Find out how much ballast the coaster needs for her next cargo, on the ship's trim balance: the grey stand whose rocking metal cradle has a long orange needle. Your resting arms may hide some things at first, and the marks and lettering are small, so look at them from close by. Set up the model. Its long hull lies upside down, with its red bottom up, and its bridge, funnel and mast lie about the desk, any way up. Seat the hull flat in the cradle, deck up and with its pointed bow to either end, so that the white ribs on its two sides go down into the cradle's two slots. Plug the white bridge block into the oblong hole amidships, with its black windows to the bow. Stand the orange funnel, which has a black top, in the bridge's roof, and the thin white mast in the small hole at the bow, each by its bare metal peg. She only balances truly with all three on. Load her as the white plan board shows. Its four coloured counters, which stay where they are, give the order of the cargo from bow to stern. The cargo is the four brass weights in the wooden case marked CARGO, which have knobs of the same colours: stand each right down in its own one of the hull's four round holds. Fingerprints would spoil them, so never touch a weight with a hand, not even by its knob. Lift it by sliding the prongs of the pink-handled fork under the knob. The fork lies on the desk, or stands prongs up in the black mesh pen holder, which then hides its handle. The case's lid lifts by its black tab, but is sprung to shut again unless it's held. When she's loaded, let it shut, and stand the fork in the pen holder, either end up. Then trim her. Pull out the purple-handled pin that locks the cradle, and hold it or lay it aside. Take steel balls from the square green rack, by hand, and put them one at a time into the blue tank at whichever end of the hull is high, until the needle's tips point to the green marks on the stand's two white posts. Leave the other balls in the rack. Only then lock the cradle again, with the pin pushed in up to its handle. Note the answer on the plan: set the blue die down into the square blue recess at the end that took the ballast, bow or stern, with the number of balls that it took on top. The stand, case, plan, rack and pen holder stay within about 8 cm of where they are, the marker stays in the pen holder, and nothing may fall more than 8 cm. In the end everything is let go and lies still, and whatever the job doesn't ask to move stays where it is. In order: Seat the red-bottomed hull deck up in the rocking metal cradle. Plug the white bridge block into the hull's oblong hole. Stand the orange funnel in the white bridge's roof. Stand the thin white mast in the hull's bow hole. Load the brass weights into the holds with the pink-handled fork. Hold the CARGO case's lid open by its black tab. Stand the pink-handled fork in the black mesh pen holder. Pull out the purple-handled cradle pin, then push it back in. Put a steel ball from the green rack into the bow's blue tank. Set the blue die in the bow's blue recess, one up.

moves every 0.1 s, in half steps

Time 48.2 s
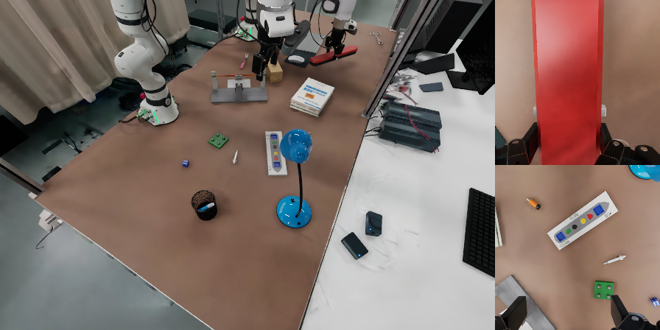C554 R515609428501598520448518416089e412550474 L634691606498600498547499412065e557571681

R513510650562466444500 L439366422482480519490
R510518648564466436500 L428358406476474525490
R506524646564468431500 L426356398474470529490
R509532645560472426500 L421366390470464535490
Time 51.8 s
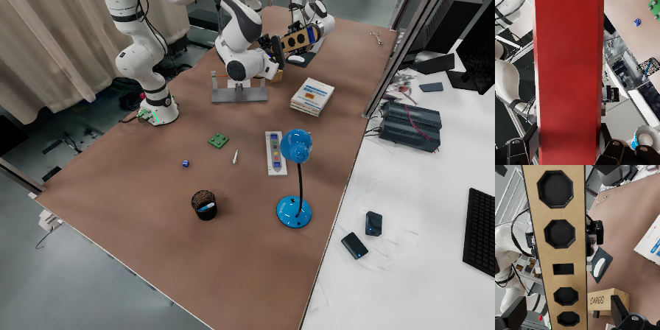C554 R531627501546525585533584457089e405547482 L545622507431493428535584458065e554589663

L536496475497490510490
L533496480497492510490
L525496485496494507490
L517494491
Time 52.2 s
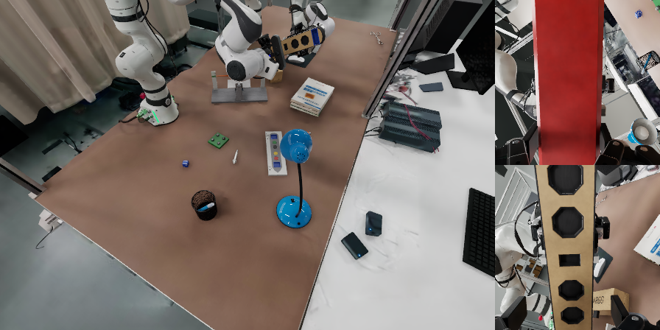C554 R531627501546525585533584457089e405547482 L548622504434490425534585459065e555592662

L511492497
L507490500
L507492500
L506492501
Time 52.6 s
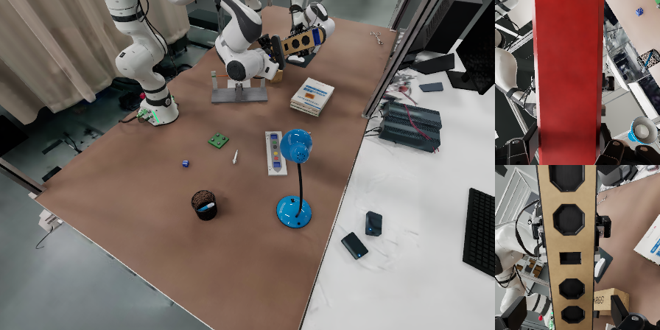C554 R531627501546525585533584457089e405547482 L548622504435489425533585458065e555593661

L506494501
L506494501
L506494501
L506494501
L506494501
L504494500
L503496502
hold
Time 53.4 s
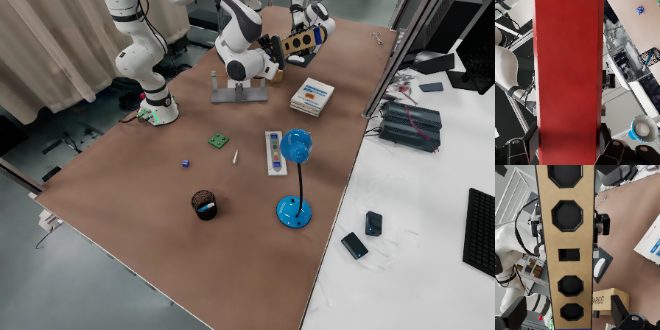C554 R531627501546525585533584457089e405547482 L549621504435488425533584458065e556593662

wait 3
R508502514
R516506528
R524512545
R530516555
R529516552
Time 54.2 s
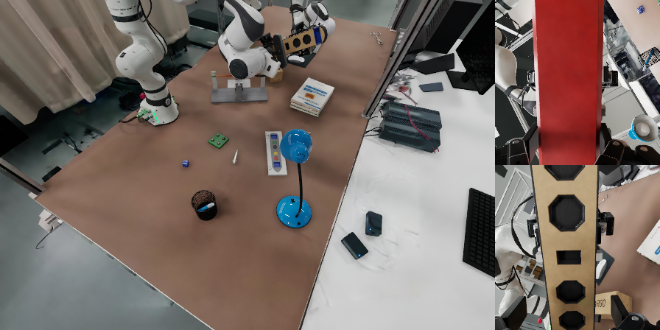C554 R533628507547525585533584457089e406547483 L549621504435488425533584458065e556593662

R527512544
R526510534
R525508529
R522506525
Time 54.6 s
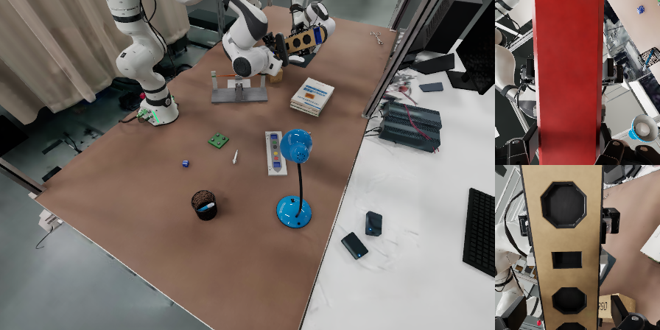C554 R536630513546525585533584457089e408547484 L549621504435488425533584458065e556593662

R522506522
R519502516
R515500509
R511500504
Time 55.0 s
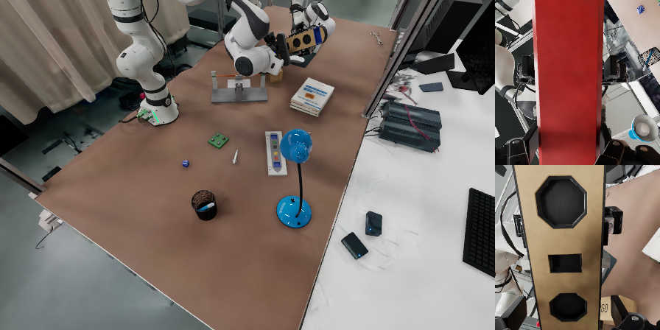C554 R537631515546525585533584457089e410548484 L549621504435488425533584458065e556593662

R511498502
R508498502
R508498502
R508498502
R508498502
R508498502
R508500502
R506500501
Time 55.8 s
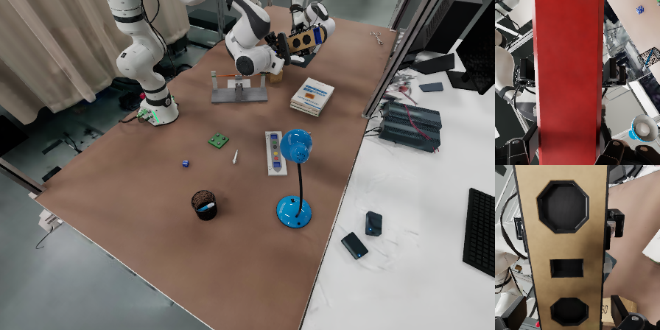C554 R538630516546525585533584457089e410548484 L549621504435488425534584458065e556593662

hold
hold
hold
R499500497499500502460
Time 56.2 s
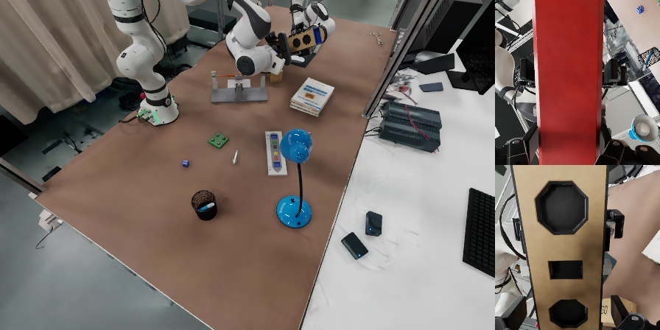C554 R539631516546525585533584457087e410548484 L549621504435488425533584458065e556593662

R499500497499500502460
R498500499499500502460
R498500499499500502460
R498500499501500503460
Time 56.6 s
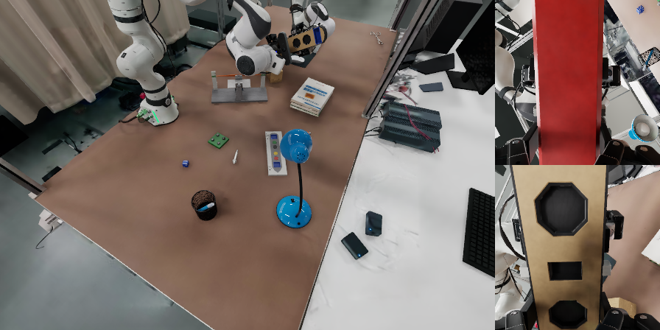C554 R539631516547525585533584457065e410548484 L549621504435488425533584458065e556593662

R498500499501500503460
R497500498501500503460
R497500498501500503460
hold
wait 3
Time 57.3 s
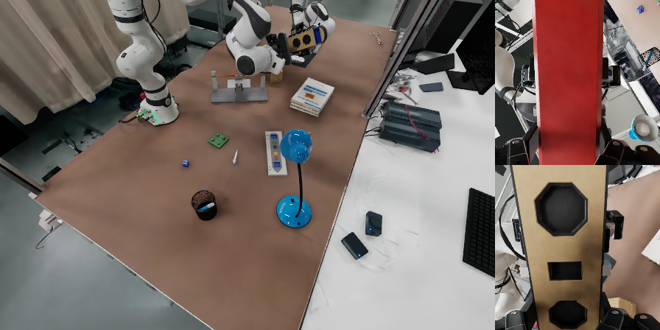C554 R539631516547525585533584457065e410548484 L549621504435488425533584458065e556593662

hold
hold
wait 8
L498500499501502498523
L500500500501502498523
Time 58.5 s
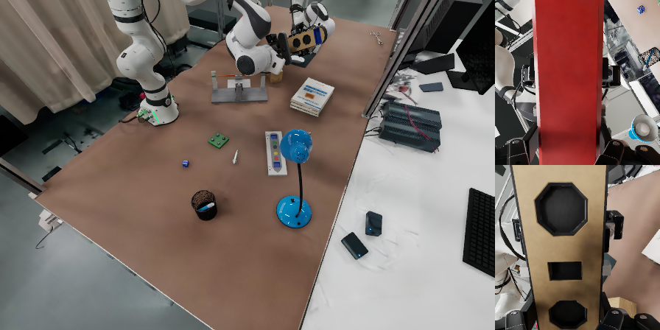C554 R539631516546525585532584457065e410548484 L549621504435488425533584458069e556592662

L500500500501502498523
L500504500501502498516
R501498503497498493490 L500510500501502498506
R501496505497498493490 L500516500
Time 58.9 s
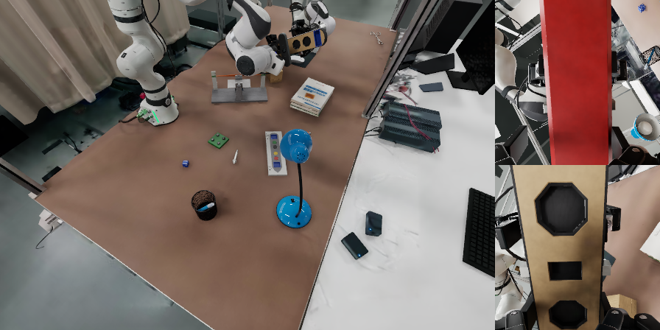C554 R538631515546526585530585457065e410548484 L549619504435488425534584458088e555592662

R501496505497498493490 L500516500
R501496505497498493490 L500516500
R501496505497498493490 L500516500
R501496505497498493490 L500516500
R501496505497498493490 L500516500
R502496504499498495490 L500516500
R502494504 L515518514
R502494504 L528518528
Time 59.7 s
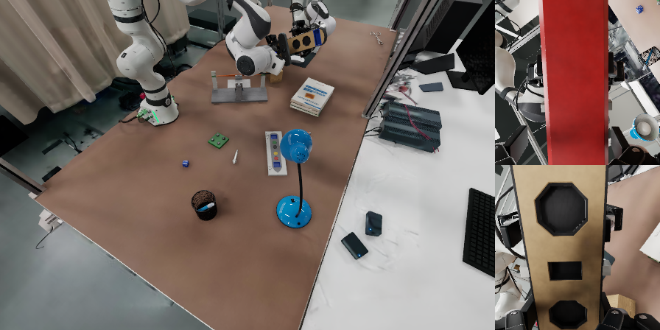C554 R538631515546526585531585457065e410548484 L550620505435489425535584458088e556592663

R502494504 L545518550
R502494504 L557518569
R502494504 L556514573
R502494504 L548510573
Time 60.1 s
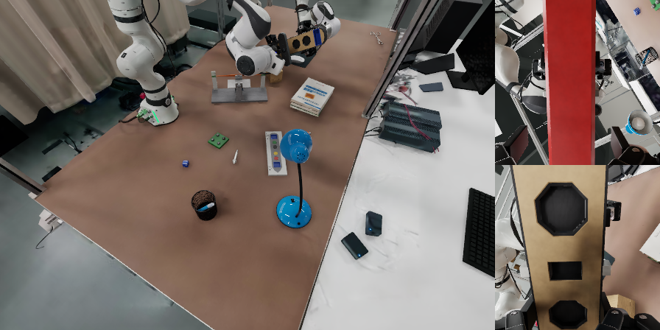C554 R538631515546526585532584457065e410548484 L559623512435488425533584457088e560591666

R502494504 L529506557
R502494504 L514504543
R502494504 L500504528
R503494502 L491504518
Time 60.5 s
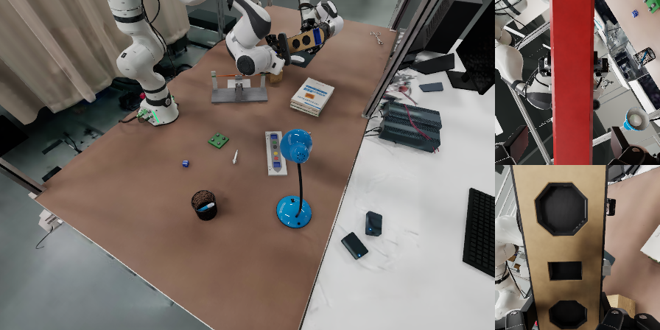C554 R538631515546526585532584457065e410548484 L564623517435488425533585458088e562588670

R503496499 L488502512
R503496499 L489502510
R503496499 L492500509
R503496499 L493500508
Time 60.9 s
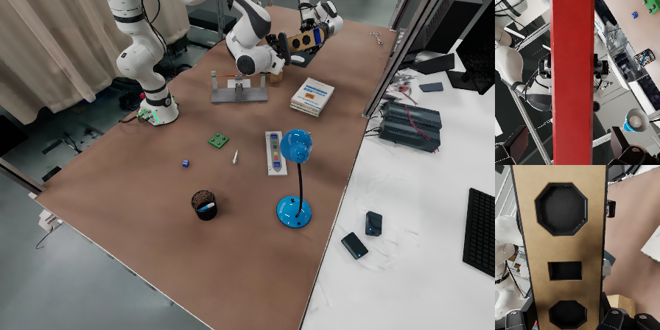C554 R538631516546526585533584457065e410548484 L563623518434488426533585458088e562588670

R503496499 L495500509
R503496499 L495500509
R503496499 L495500509
L495500509
L495500509
L496500507
L497500505
hold
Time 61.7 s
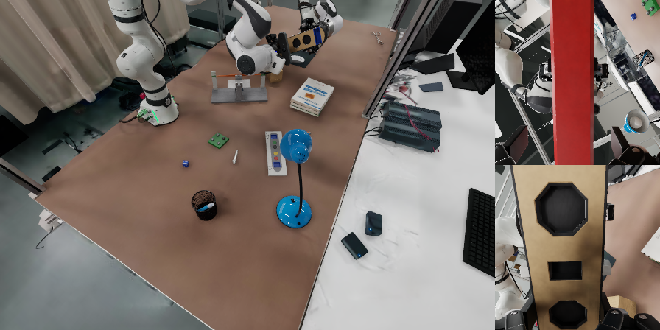C554 R538631516546526585533584457065e410548484 L562623519434489426534584458088e562587671

hold
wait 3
R484488504496500502490 L506484510500498496500
R469476509490498506490 L511472521502498489500
R433466518473498519490 L521450550505498475500
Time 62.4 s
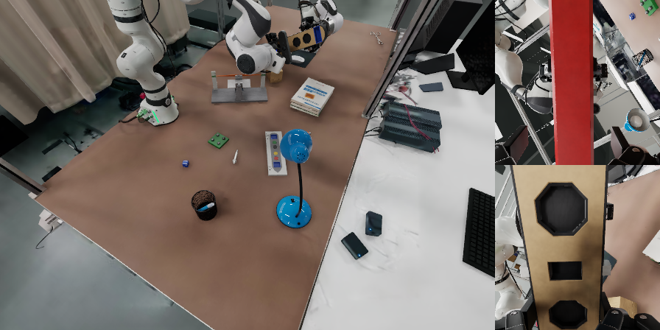C554 R538629516545527585533584456065e408547485 L563621520434491425536583458088e561584673

R400462527457496530490 L529436576510498459500
R377476531440496541490 L540432612515500439500
R365488531432498543490 L548434638518502422500
R365512527426500547490 L551444656522508413500
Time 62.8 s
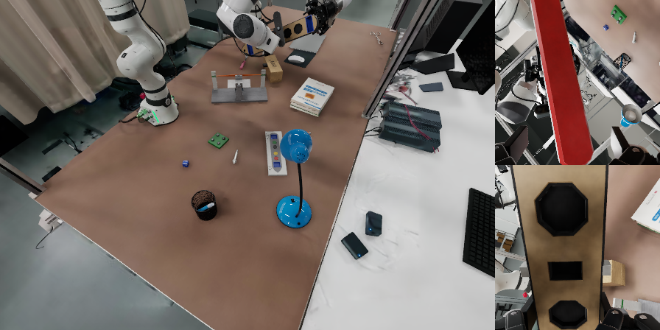C554 R523625522531554578522576438065e394544492 L571611534434513426559571460088e555569682

R370532518424502545490 L551454665524512409500
R373556513420502548490 L548468666525518408500
R378572509418500547490 L548480661525522410500
R378594509417500549490 L548490657526530413500
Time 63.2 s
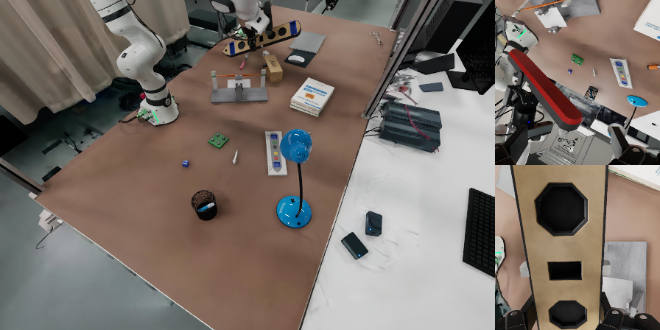C554 R503633528510585551509551414065e382544500 L580604559443552436582541461088e543555695

R374610511416498550490 L552494652525534415500
R382622507424498545490 L555500649528540419500
R393628504432498541490 L557502646529544420500
R417624499447498531490 L560508645533548424500
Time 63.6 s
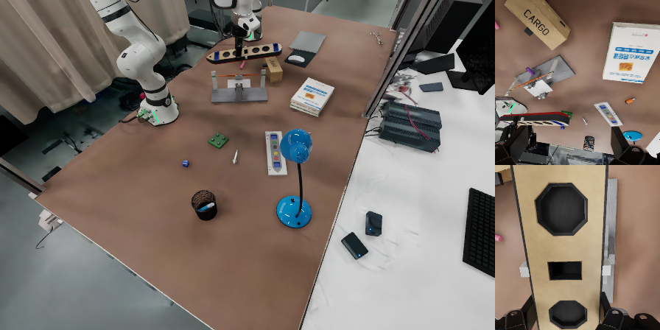C554 R486649532488597521504521402065e381545504 L587604580458578453585516450088e535550701

R435618496457500526490 L561510644536552428500
R456604495469500517490 L561516636536552435500
R474594494476500509490 L559522628536550440500
R493580491483502501490 L551528610534546451500
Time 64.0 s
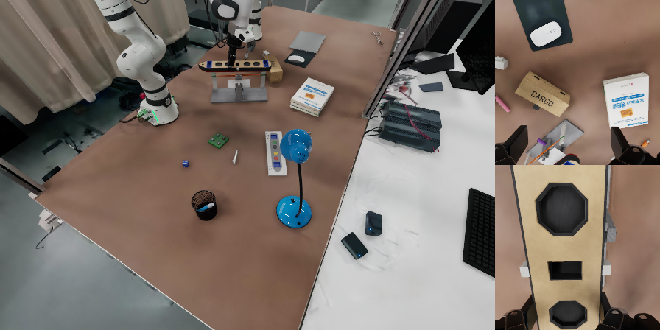C554 R474665534474596504504505400065e388545503 L596606603480596478572500431088e529547705

R506572490488502497490 L543532596532540458500
R516558489491502495490 L533532573526534469500
R519546488492500493490 L527532556520528475500
R519530488492500493490 L522526534511520481500
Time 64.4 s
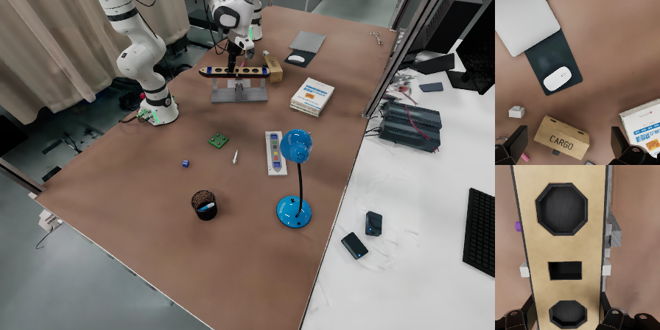C554 R472675534471596502504503400065e395545501 L601612619494600498558501418088e524546708

R518518490493500491490 L522520518506514485500
R518510490493500491490 L518510501503510488500
R518506490493500491490 L517504491500506488500
R516506489492500490490 L515498483497504489500
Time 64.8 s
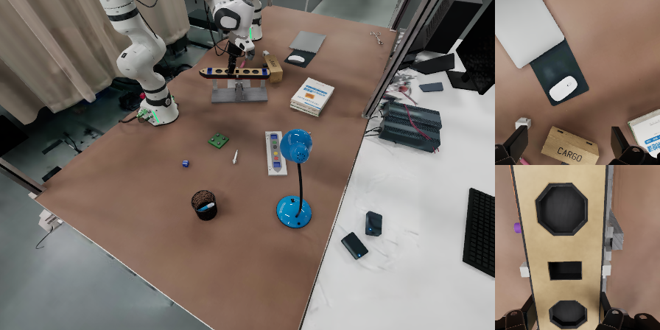C554 R473676534471596502504503400065e397545501 L602614623496600501555503416088e523545709

R516506489493500491490 L514496480496504491500
R516506489493500491490 L513494478496504491500
R516506489493500491490 L515494479498504492500
R516506489493500491490 L515494479498504492500
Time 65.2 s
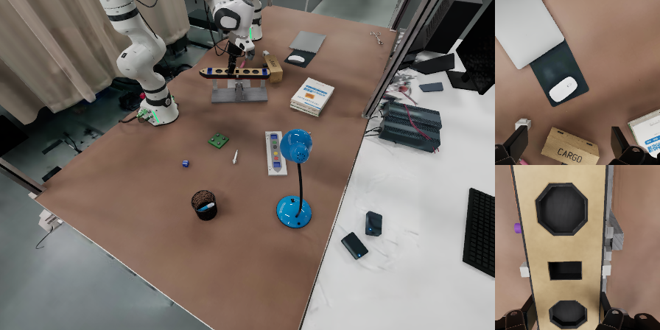C554 R473676534472596502504503400065e397545501 L602614623497600501554503416088e522545709

R516506489493500491490 L514494476497504493500
R511506490492500493490 L514494476497502493500
R507504492495500497490 L514494476497502493500
R502502497 L514494476497502493500
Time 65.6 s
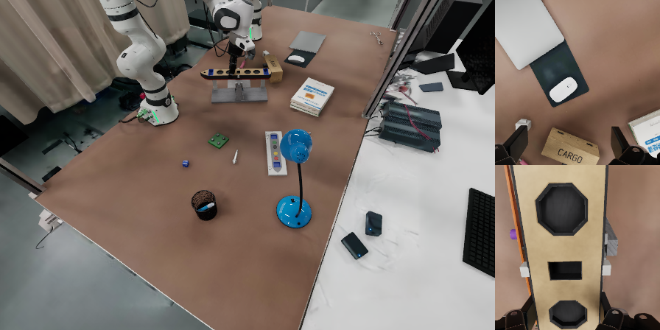C554 R474676533474597500504501400065e397545501 L602615623497600501554503416088e522545709

L514494476497502493500
L514494476497502493500
L513496478497502493500
L509496482
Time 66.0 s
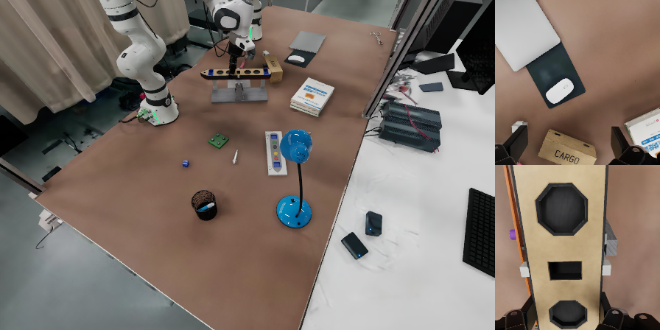C554 R474676533474597499504500400065e397545501 L603614622499600500554501416088e522545709

L505498487
L506500490
L505500491
L505500491
L505500491
L505500491
L505500491
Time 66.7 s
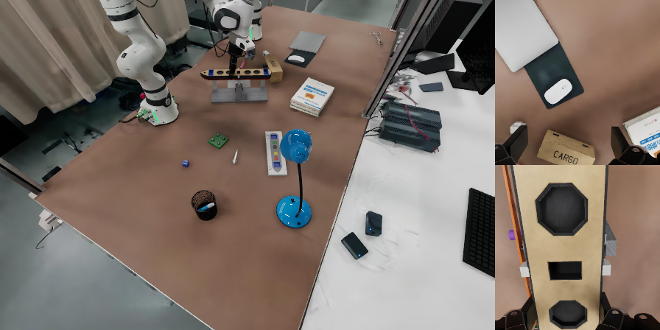C554 R475677533474597499504500400065e397545501 L603614621500600500553500415088e522545709

L503500490
L502500492
L502500492
L503500495
L503500495
L503500495
L503500495
L503500495
L503500495
L503500495
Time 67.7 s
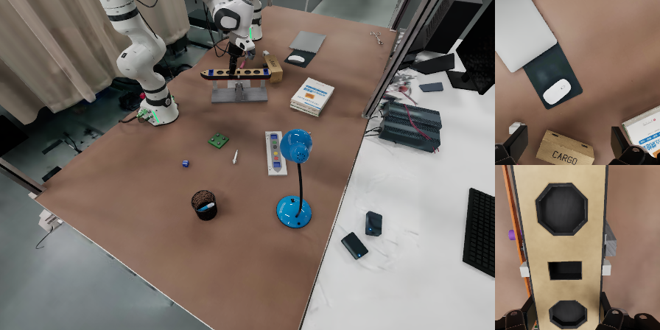C554 R475677533474597499504500400065e397545501 L604614620500600499553499415088e522545709

hold
hold
hold
hold
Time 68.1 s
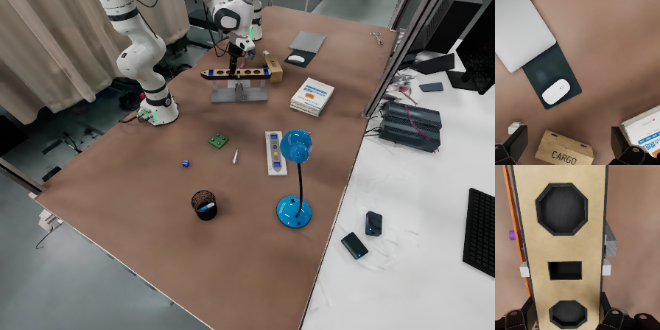C554 R475677533474597499504500400065e397545501 L604614620500600499553499415088e523545709

hold
hold
R498510499499500497490
R497520498499498497490
R497528498
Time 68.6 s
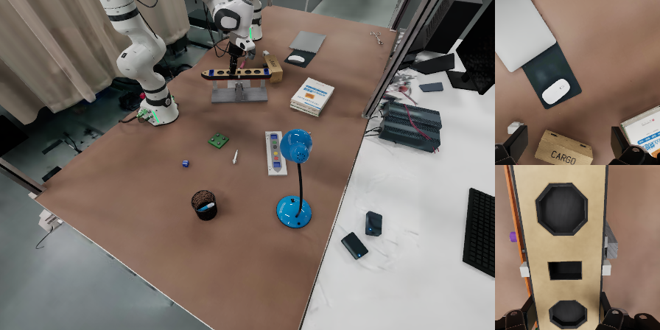C554 R475677533475597499504500400065e397545501 L604614620500600499553499415088e523545709

R493534496
R493536496
R494536494
R494536494
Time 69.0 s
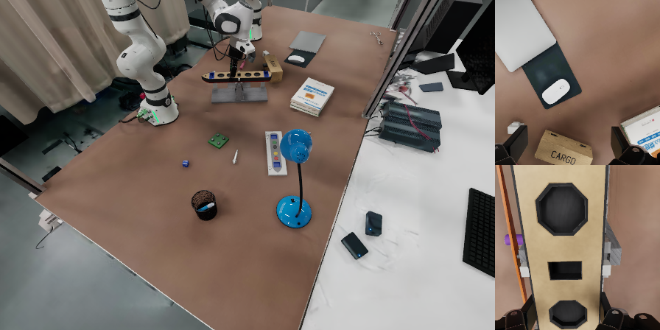C554 R475681533476597499505500400065e400546500 L604614620500600499554499416088e523545709

R493536496
R491536499
R490536501
R491526499
